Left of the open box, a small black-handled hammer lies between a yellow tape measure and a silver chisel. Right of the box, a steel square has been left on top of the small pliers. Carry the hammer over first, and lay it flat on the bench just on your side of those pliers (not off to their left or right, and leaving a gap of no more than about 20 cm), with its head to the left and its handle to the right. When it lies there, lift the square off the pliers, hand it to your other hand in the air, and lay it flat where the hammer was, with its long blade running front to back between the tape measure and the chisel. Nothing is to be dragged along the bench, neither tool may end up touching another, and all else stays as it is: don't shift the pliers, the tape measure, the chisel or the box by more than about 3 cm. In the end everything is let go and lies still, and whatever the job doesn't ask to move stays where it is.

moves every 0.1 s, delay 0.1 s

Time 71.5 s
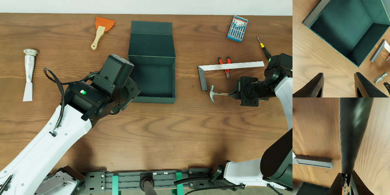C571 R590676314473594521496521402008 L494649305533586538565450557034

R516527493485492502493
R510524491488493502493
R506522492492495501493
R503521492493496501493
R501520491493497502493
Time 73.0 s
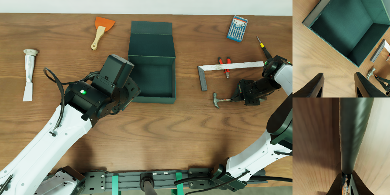C571 R599693314470595500505502400008 L494649305533586538565450557034

R496505493496499502493
R496505492496499502493
R497504494497499501493
R497502495
R497501495
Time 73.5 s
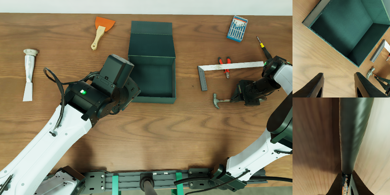C571 R599694313470595499506501400008 L494649305533586538565450557034

R497501496
R498501496
R498501497
R498501498
R498502498
R499501498
R499501498
R499501498
R499501498
R499501498
R499501498
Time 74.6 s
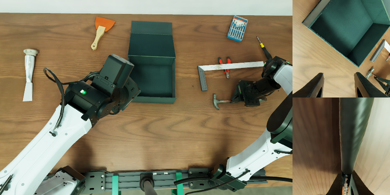C571 R598694312469595498506499400008 L494649305533586538565450557034

hold
hold
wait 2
R500500501500500500526
R500500501500500500526
R500500501500501500518
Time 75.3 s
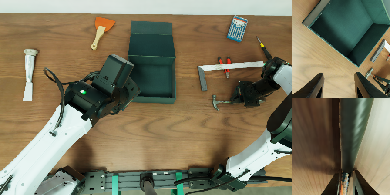C571 R598694312469595497506499400023 L494649305533586538565450557034

hold
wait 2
R499479502501497499500
R496457504502494499500
R495454513506486496500
R495457524513479492500
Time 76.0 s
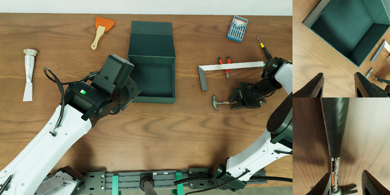C571 R596690309466594491508493401032 L494649305533586538565450557034

R490470524513474491505
R488478519510472492505
R488482518510472492505
R489482519511472492500
R489482520511471492500
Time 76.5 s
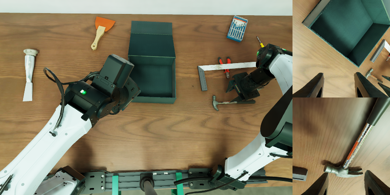C571 R590683314475596490540500408039 L494649305533586538565450557034

R490482522512471491500
R490483523513471491500
R490483523513471492500
R489484523513471492506
R488485522512471492506
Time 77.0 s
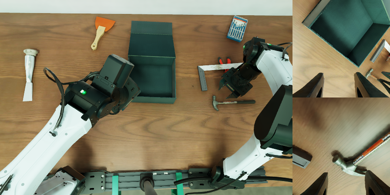C571 R584682318484598489566503425041 L494649305533586538565450557034

R488486523512471492505
R488486522512471492500
R488487522512471492500
R487487521512471493500
R486488519511471493500
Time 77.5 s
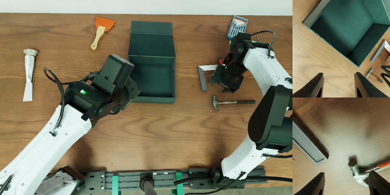C571 R578683323493600494588503452047 L494649305533586538565450557034

R486490517510471493500
R486492515509472493506
R488493512508475494506
R490492510507479494500
R493491508506485496500
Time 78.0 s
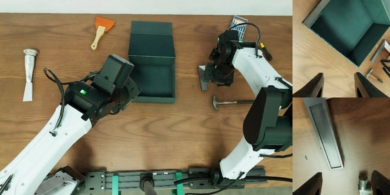C571 R573683328500600501599500485052 L494649305533586538565450557034

R494491508506487496500
R494491509507487497500
R492492509507486496500
R491492509507485496500
R491491508506487497500
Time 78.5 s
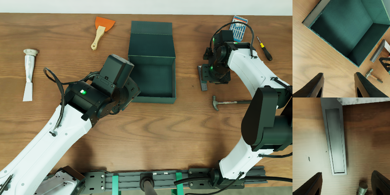C571 R571684330503600504600497498052 L494649305533586538565450557034

R494490506505491498500
R497489505505494498500
R498489506505496499500
R497489505505497499500
R497489505505497499500
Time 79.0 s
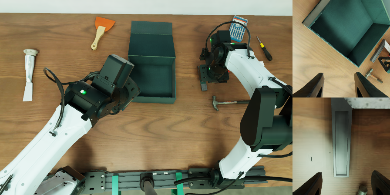C571 R570684331504600505600496505052 L494649305533586538565450557034

R497491504504498499500
R499494503503499499500
hold
hold
hold
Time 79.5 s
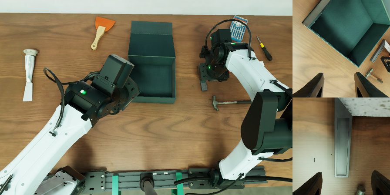C571 R569682332505599509600495507052 L494649305533586538565450557034

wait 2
R499510505
R498518509
R498524509
R499525503495500500500
R500527500495500500500
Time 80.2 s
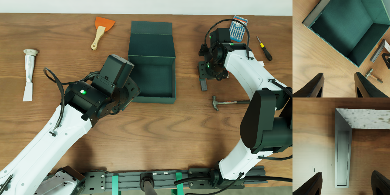C571 R569684335505599513600494507052 L494649305533586538565450557034

R500524500496500500500
R500524499496500500500
R500525496495500500500
R500525497495500500500
R500523497495500500500
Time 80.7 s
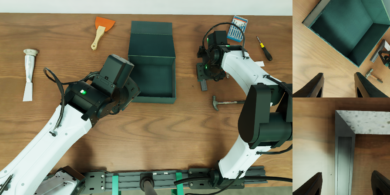C571 R569688337505599513600494507052 L494649305533586538565450557034

R500523497495500500500
R500523496496500500500
R500520496496500500500
R500517495495500500500
R500515496495500500500
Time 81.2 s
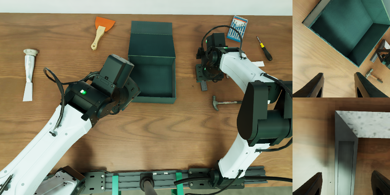C571 R569691337505599513600494507052 L494649305533586538565450557034

R500515496496500500500
R500514496496500500500
R500514496496500500500
R500511496496500500500
R500506498
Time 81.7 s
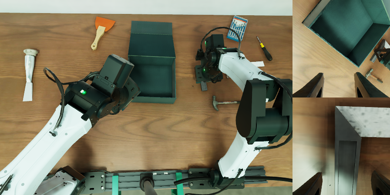C571 R569694336505599511600494508052 L494649305533586538565450557034

hold
hold
hold
R499500500500500501460
R500500500500500501460
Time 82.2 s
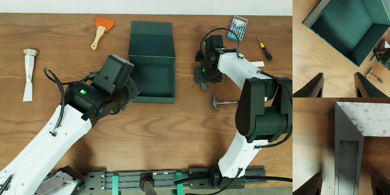C571 R569695336505599510600494508042 L494649305533586538565450557034

R500500500500500501468
R500499500500500501478
R500499500500500500478
R500499501500500500478
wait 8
R500487501 L499500502499500501500
R499474500 L498500503499501502500
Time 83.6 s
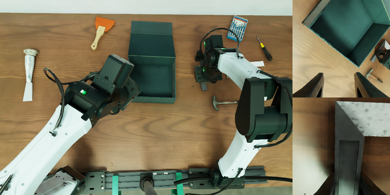C571 R569695336505599509600494508023 L494649305533586538565450557034

R499461502 L497500506498502502500
R498449507505500501490 L498496508499503502500
R497440509508500501490 L500492510501504502500
R497449510509500501490 L503490508502504500500
R496449509509499500490 L502490509502504500500
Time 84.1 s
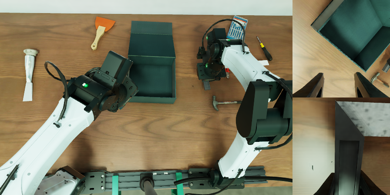C571 R569683334505600504600495508023 L492652306529590533567456560034

R495448503507498500490 L501491509501504501500
R493442502507497500490 L500492510501505502500
R494450506509497501490 L502492508501505501500
R488456501509490502490 L501492509501505502506
R481462491506483502490 L500492511500506502506
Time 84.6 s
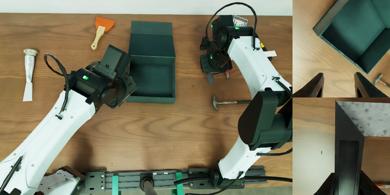C571 R567671334505600505599495511023 L491652308527591530569460561036

R475468486505477502490 L499493513500506503500
R472472487506474503490 L498494513500507503500
R473479484505473503490 L499494513499507503500
R475488479502473502490 L498493514499507503500
R475493476501472502490 L499493514500507503505
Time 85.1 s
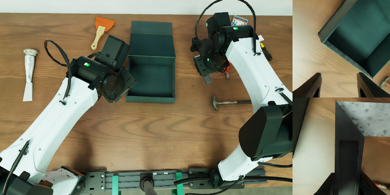C571 R558664329500600507591497541023 L488653311522595523573468560040

R475493476501472502490 L499494514500507503505
R474492477502472503490 L498494513500507503500
R474491478503472503490 L498494514499506504500
R474492478502472503490 L497494514499506504500
R474492478502472503490 L497495515500507504500
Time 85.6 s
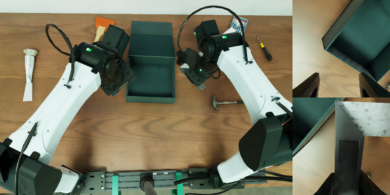C571 R549664322497600505574499567023 L487653314519597517577475558044

R474493478502473503490 L497496515500507504505
R475494476502473503490 L496496515500507504505
R475494476502473503490 L496496515500506504500
R476494476502473504490 L494496515500506505500
R475495477502472504490 L494496515500506505500
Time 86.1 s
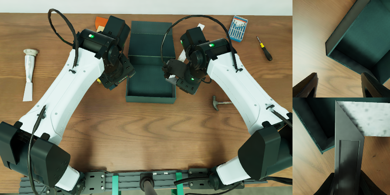C571 R540664315494600502547501588023 L485654318515598511581481556049

R475495477502472503490 L494497515500506506500
R475495476502472503490 L493497515500506506505
R475496476502473503490 L493497516500506506505
R476496475502473504490 L492497516500506506500
R476496476502473504490 L493498516499506506500
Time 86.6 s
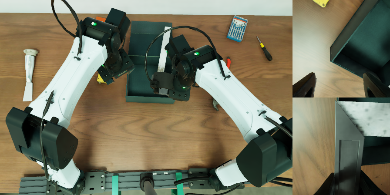C571 R530665308493600500513501599023 L483654321510599505584489553053

R476496476502473504490 L493498515499506506500
R476495477502473504490 L493499516500506506500
R484495482502481504490 L494498513501505504500
R485495483502483504490 L494497512501505504505
R486496484501484503490 L494497511501505504505
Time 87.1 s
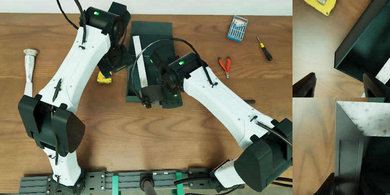C571 R522666302493600498482501598023 L481655325504600500587496550055

R485496483501483503490 L495498511501505504500
R489496487501488504490 L496499509501504504500
R491496488501490504490 L497498507501503503500
R492497489500491503490 L497497506502503502500
R491497488500490503490 L498497506502503502500
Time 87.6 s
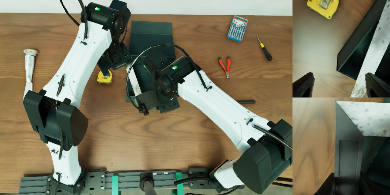C571 R517666299493600497465500594023 L480655326502600498588499548058

R490497488500490503490 L498497506502502502500
R490497488500491503490 L498498504
R490498488500491503490 L499500502
R493498491500493503490
R495498493499496503490
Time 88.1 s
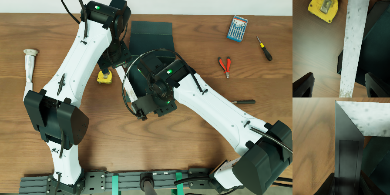C571 R515666297493600497456499590023 L479655328500600500589500547058

R497498494499498503490
R497497494499499503490
R497497494499499503490
R497498494499499503490
R497498495
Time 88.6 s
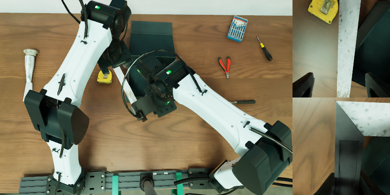C571 R514666296493600497454499589023 L479655328500600500589500546058

R498498496
R499498497
R500497499
R500497500
R500498501
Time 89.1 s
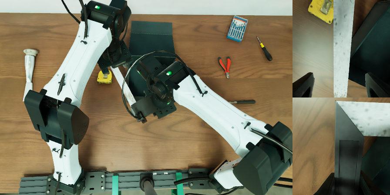C571 R514665295491600496453500588023 L479655328500600500589500546058

hold
hold
hold
L501510500500500499493
L502519501500501499493
L501525498
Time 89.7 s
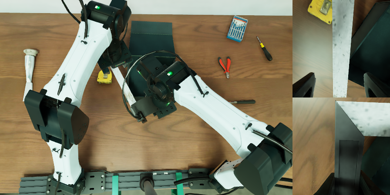C571 R514665295491599496453499588023 L479656329500600500589500546053

L500518495
L500513495
L501511496
L501512496
L501510495
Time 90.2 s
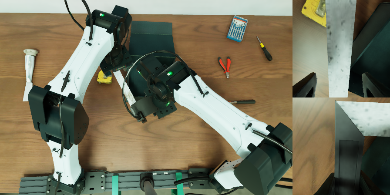C571 R514665295491599496453499588023 L479663329500600499589501546052

L501509495
L501508495
L501507495
L501505496
L501503495
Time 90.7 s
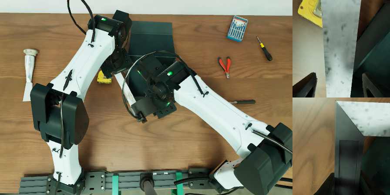C571 R514665295491599496453499588023 L479667329499600498589501546052

L501500495
L501499495
L502498496
L502498496
L502497497
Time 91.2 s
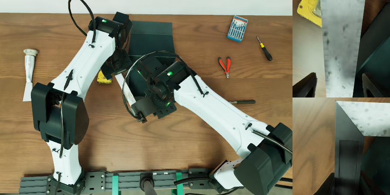C571 R514665295491599496453499588023 L479669328499600498589502546052

L501495498
L501495499
L501496500
hold
hold
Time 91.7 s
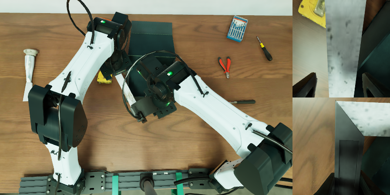C571 R514665295491599496453499588023 L479668328500600499589501546052

hold
L500501500500500500464
L500501500500500500464
L500501500500500501483
L500501499500500501491
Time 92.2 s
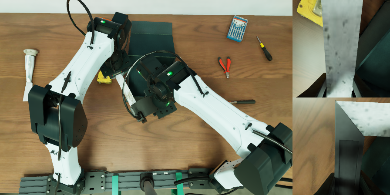C571 R513665295490599496453499588023 L479668328500600499589500546025

L499501500500499501491
L499501500500499500491
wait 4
R500500500500500500532
R500500500500500500532
R500500500500500500525
L501498500
L501498500
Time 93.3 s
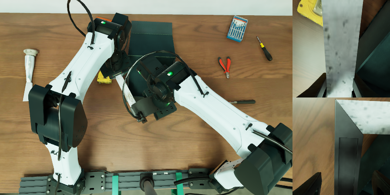C571 R514665295491599496453499588054 L479668328500600499589500546025

L501498501
R503485500500501500500 L500498501
R506471500500502500500 L500498501
R507457502
R503463505503502502500 L501498501
R515474507503510502500 L491499505500503500490
R529483505501517500500 L481500509500506500490
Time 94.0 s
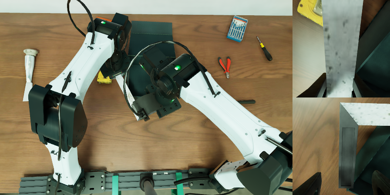C571 R515655295490599497454498589054 L479668328500600499589500546025

R528488503499516499500 L482500509501506500490
R529493499498517499500 L473501514501509500490
R530500498497518498500 L467502515500512500490
R532501498497519498500 L463503518500514500490
R532499497497519498500 L461505520500515500490
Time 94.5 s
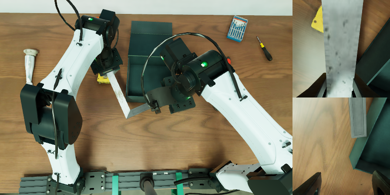C571 R526649297488599502473495596054 L470668331500600500591500541025

R534499497497520498500 L461509520500517500490
R533500497497519498500 L463513518498517500490
R533500497496520498500 L462514518498517500490
R533500497496520498500 L461514519498518500490
R532500497496519498500 L463514517498517500490
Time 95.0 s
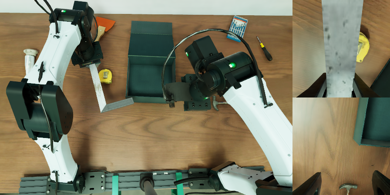C571 R538647297488599505497495600054 L454668338500600503596500528025

R522502496496513498500 L464520516497516500490
R512504496497508498500 L465526515497516500490
R505505495496504498500 L468529513497515499490
R504505495496503498500 L472536512497513499490
R504504496497503498500 L477539513498511499490
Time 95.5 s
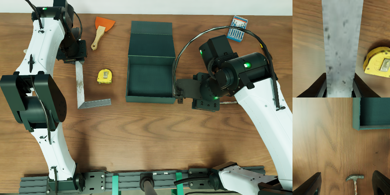C571 R544646298488599506509495599054 L439674343499600501599501513025

R504504496497503498500 L482540511498509499490
R503504497497502498500 L488532506497507499490
R502503498 L492531502497505498490
R501503499 L494532500497504498490
R501503500 L494534498496503498490
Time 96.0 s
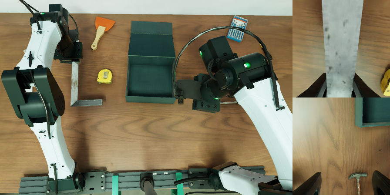C571 R545647297490599504511497599054 L434682349499600505600501506025

R500502500 L495536493493502498490
L495534493493502498490
L496531493494502498490
L496529493495501498490
L496529493495501498490
